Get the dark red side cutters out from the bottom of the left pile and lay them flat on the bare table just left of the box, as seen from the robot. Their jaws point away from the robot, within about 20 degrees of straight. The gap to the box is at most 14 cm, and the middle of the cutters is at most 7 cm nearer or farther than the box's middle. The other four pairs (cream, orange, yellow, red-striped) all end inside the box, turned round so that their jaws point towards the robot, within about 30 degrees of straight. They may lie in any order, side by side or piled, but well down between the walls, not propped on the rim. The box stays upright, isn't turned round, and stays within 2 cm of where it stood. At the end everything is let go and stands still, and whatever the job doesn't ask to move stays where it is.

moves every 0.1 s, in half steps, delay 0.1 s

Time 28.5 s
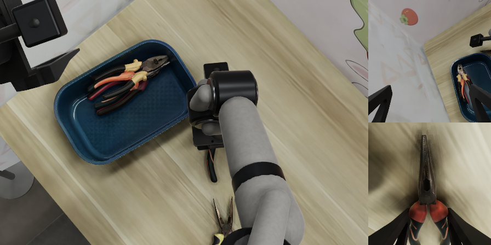C577 R519751299501600492600500509042e521652243 L466662322559561553532542415089e362627265

R501466496
R501432493497500500490
R506396500498496499490
R509382502500492497490e495400490
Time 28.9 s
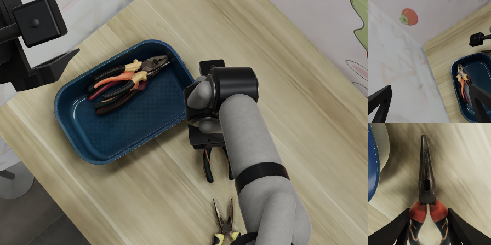C577 R517743298499600492599502510042e523646242 L466662322559561553532542415089e362627265

R485420505500464497490e484418500
R464460514501434496490
R447494512498422499490
R437502509497422500490
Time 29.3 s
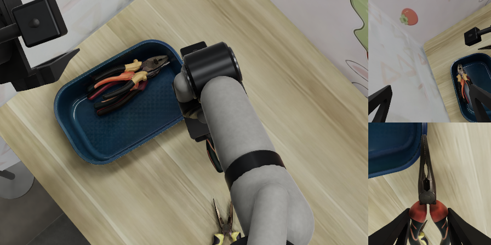C577 R514730300503600493592500539042e520632241 L466662322559561553532542415089e362627265

R446498516501424498490
R450496515501424498490
R451498510500422497490
R451498510500422497490
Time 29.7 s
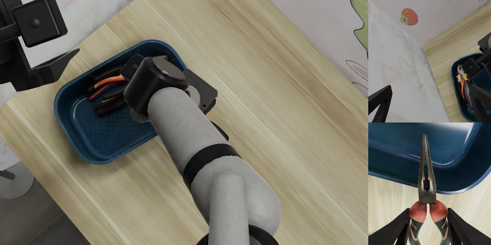C577 R504730303505600495564500577042e516627243 L466662322559561553532542415089e362627265

R450498512500424497490e480480504
R451500510498424499490e483486504
R470502503498456499490e497498500 Le500500500
R473502503498454496490
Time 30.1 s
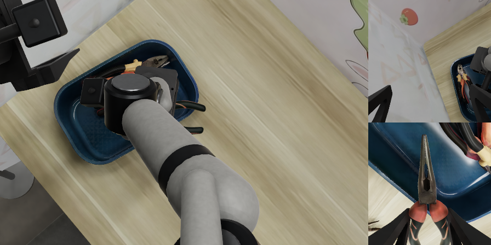C577 R492730306507600500511499599042e511622244 L466662322559561553532542415089e362627265

R483502501498468499490e500502500 Le500500500
R470502503497456500490
R483504501498470499490e503504500 Le500500500
R479508506500458500490
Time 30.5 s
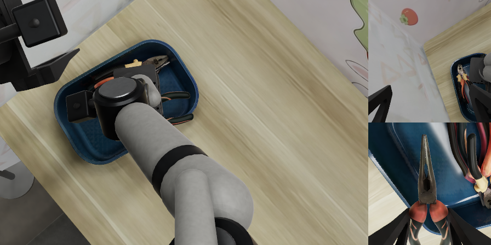C577 R487730307507600502484499599042e510622245 L466662322559561553532542415089e362627265

R478514510500444497490
R480524504498446499490
R493534499498460499490
R500528497499476502490
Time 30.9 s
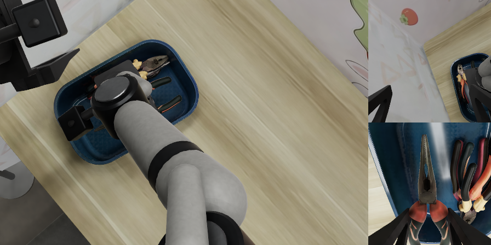C577 R483732308508600505451500587042e509622246 L466662322559561553532542415089e362627265

R501520498500486503490
R499510502502492501490
R500506500
R500504497
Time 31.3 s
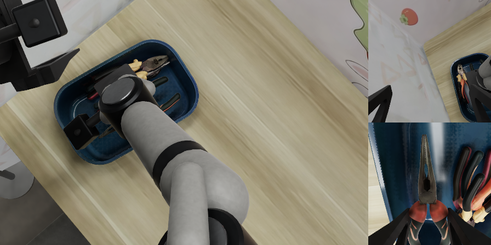C577 R483735308507600505444499583042e509624246 L466662322559561553532542415089e362627265

R501504498
R501504498
R501504498
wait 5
R499516502
R500532503
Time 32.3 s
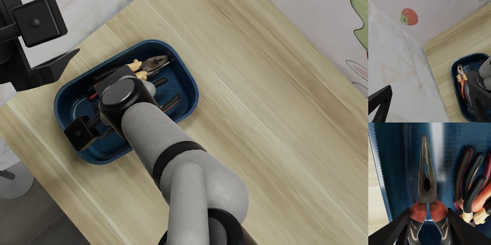C577 R483736308507600506443499582042e509625247 L466662322559561553532542415089e362627265

R498546499
R496548499
R494542500
R496536502
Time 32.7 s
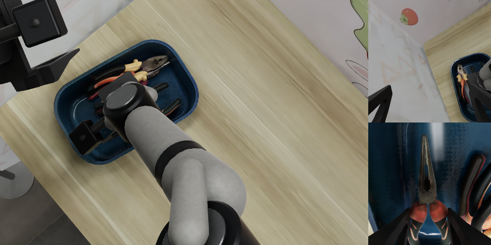C577 R483744308506600505443500582042e509631249 L466662322559561553532542415089e362627265

R497526503
R499520502
R500510503
hold
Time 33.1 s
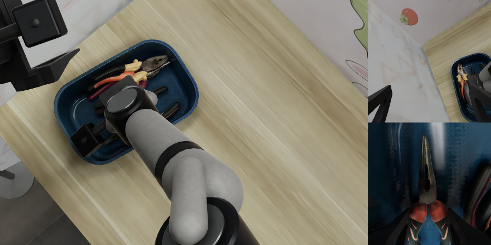C577 R483749308506600505443500582042e509635250 L466662322559561553532542415089e362627265

hold
hold
R502500501501500498514
R502500501501500498509
R500500500500500500508
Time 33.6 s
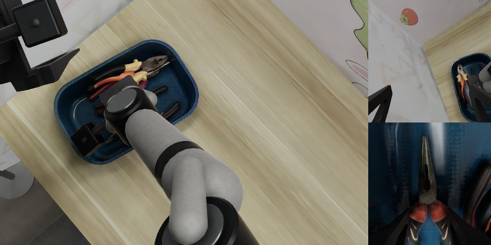C577 R483750308506600505443499582045e509636250 L466662322559561553532542415089e362627265

hold
hold
hold
R500466497
R500432497
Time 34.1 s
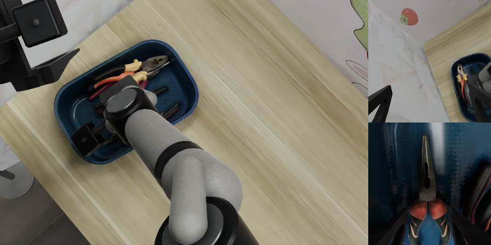C577 R483749308506600505443499582049e509635250 L466662322559561553532542415089e362627265

R501406517499504502500
R515402532497506500500
R517444563497512500500
R513484586497516503500
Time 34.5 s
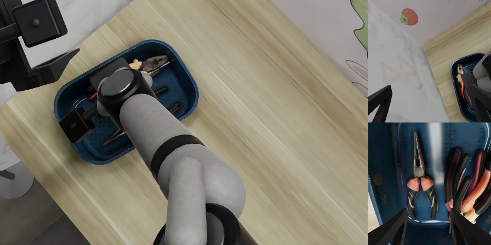C577 R482734313505600505444499583049e508627248 L466662322559561553532542415089e362627265

R501506575496514505500e489558528
R480510544495506506500
R480508525498502506500
R493504520499502504500
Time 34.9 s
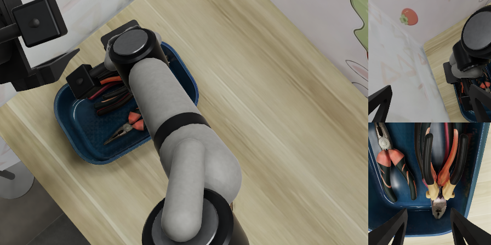C577 R484733326504600503452499587049e506633252 L466662322559561553532542415089e362627265

R496500510
hold
R493498499
R494500498
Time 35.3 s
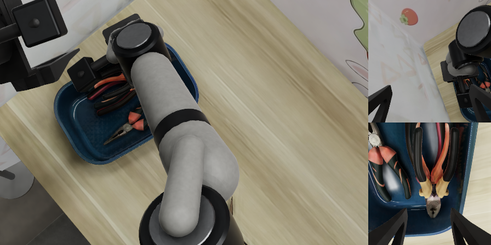C577 R484733328503600503453499588049e505635253 L466662322559561553532542415089e362627265

hold
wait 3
R501506498498502499506
R501514498498502499506
R500516497
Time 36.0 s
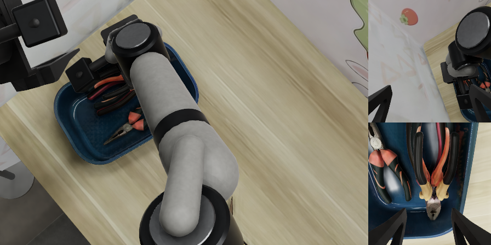C577 R483734328503600502452499588052e505636253 L466662322559561553532542415089e362627265

R503518497
R505522497
R503522503
R498520506
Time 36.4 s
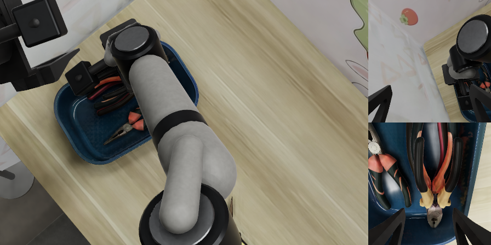C577 R483737327503600501452500588054e505638254 L466662322559561553532542415089e362627265

R496520507
R498522506
R502522504
R502522501
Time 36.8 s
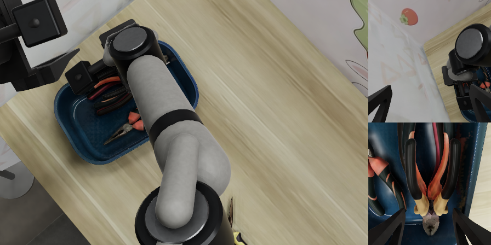C577 R482740328503600501453500588054e503641255 L466662322559561553532542415089e362627265

R503522500e507522498
R502520501e510522498
R500512500
R501506498
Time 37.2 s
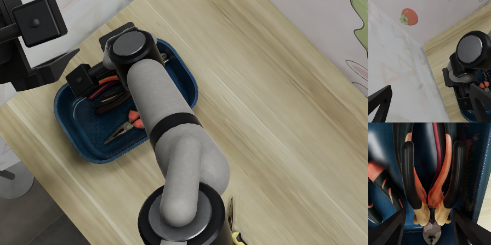C577 R482744329503600502451500587054e504645255 L466662322559561553532542415089e362627265

R504500501
R504500501
R506500502
R506500502
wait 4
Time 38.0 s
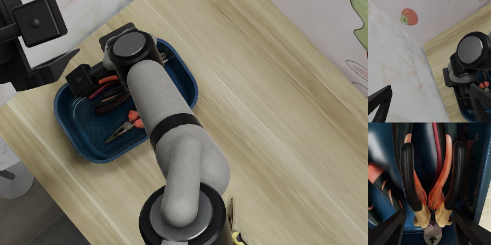C577 R482744329503600502452500588054e504645255 L466662322559561553532542415089e362627265

hold
R500502500500502500460
R500502500500502500460
R501502498500500500460
R500502497500500500460
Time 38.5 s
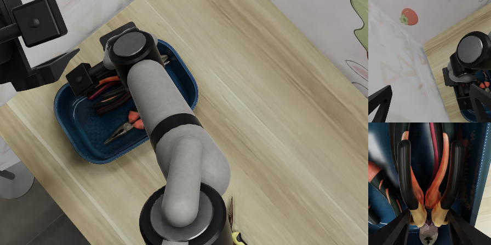C577 R482744329503600503453499588043e504645255 L466662322559561553532542415089e362627265

R500502497500500500460
R505462494
R509424489
R528404480500482497490
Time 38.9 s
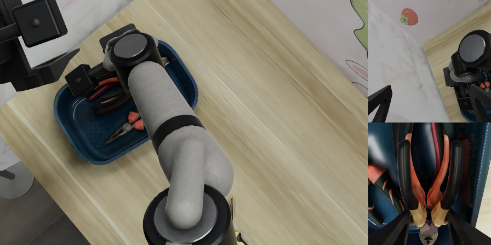C577 R481743328502600502454499589043e505645254 L466662322559561553532542415089e362627265

R549406474504466495490
R583450450501446496490
R605480443503430497490
R612496436500426497490e547488459
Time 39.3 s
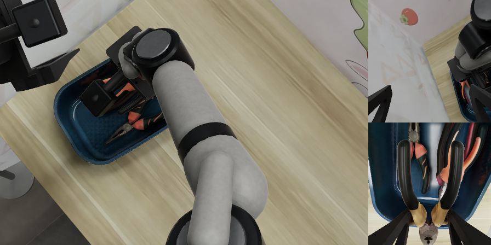C577 R490728319501600502429499570043e512630247 L466662322559561553532542415089e362627265

R610498432500426497490e541492462
R595498437502426501490
R579500434499422504490
R569530446500438503490
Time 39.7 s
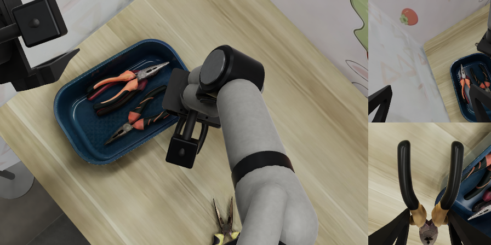C577 R510729307502600504404501529043e519629241 L466662322559561553532542415089e362627265

R555558458500452503490
R518588476500474503490
R492596491497492503490
R486574504
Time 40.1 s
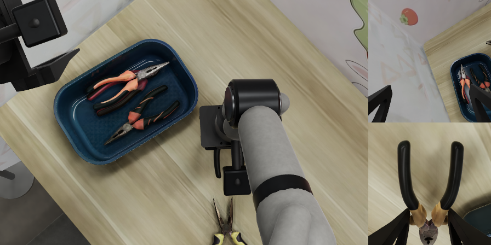C577 R523741298500600504400500496043e525636237 L466662322559561553532542415089e362627265

R482550508
R488528505
R499516507
R499508504
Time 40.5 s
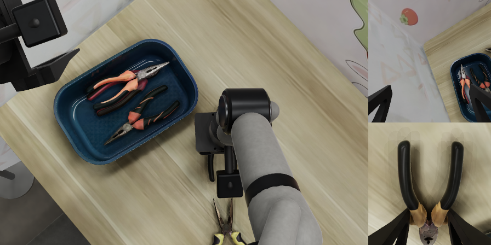C577 R521751298499600503400499496043e524644240 L466662322559561553532542415089e362627265

R498500506
R492500503
R492498503
R493498505
R493498505
R495498503
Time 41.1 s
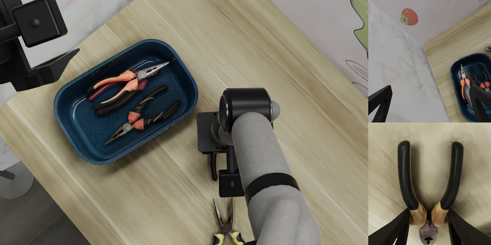C577 R522751299500600503400500496043e524645240 L466662322559561553532542415089e362627265

hold
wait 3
R500500500500500500514
R500500500500500500514
R500500500500500500513
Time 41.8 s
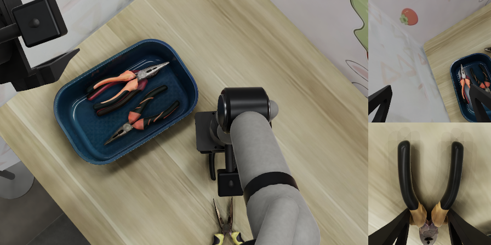C577 R521751299500600503400500495043e523645240 L466662322559561553532542415089e362627265

hold
hold
hold
hold
R501460498500506500500
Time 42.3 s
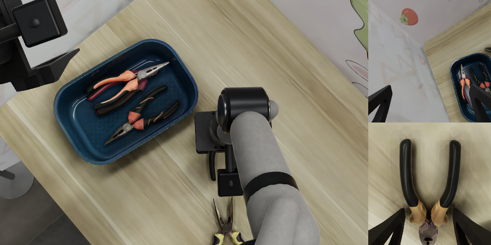C577 R521751299500600503400500495055e523645240 L466662322559561553532542415089e362627265

R503420500500512500500
R509428505503542497500
R520462507502572494500
R519494493500584497500
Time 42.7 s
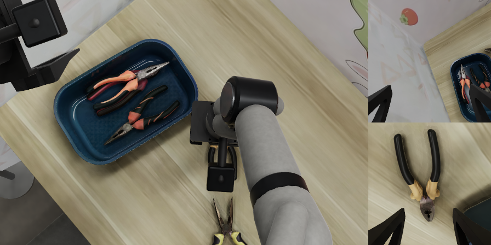C577 R519740300500600505401499515055e525637237 L466662322559561553532542415089e362627265

R506502487498580499500
R506502490498580499500
R508500488498582499500
R505500491500582500500
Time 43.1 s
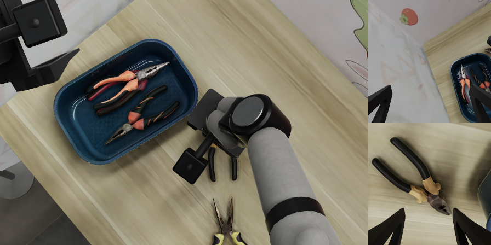C577 R520740300503600505425499567055e529636231 L466662322559561553532542415089e362627265

R501502487497582500500
R499502489497582500500e517516478
R499500492497580500500e514520483
R492500493499580504500
